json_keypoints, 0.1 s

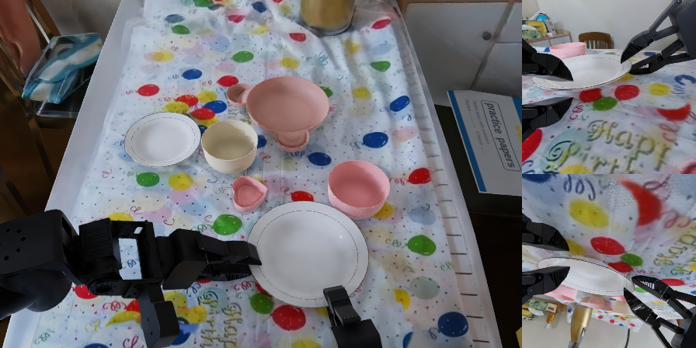R 320 -318 30, 85 9 -51, 49 20 85, 23. L 388 -188 28, 25 -83 -50, -12 48 -87, 24. Camera 16 -203 699, 64 0 -77, 0 -100 0
{"right": {"points": [218.1, -328.9, 91.3, 310.0, -322.2, 11.4, 330.9, -313.7, 47.7]}, "left": {"points": [358.6, -88.1, 88.1, 385.7, -177.2, 9.3, 391.1, -198.2, 47.0]}}

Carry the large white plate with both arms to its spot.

{"right": {"points": [218.8, -329.2, 91.2, 315.8, -320.8, 20.3, 325.7, -316.7, 37.2]}, "left": {"points": [359.1, -87.9, 88.8, 386.9, -182.9, 20.2, 389.3, -192.6, 37.5]}}
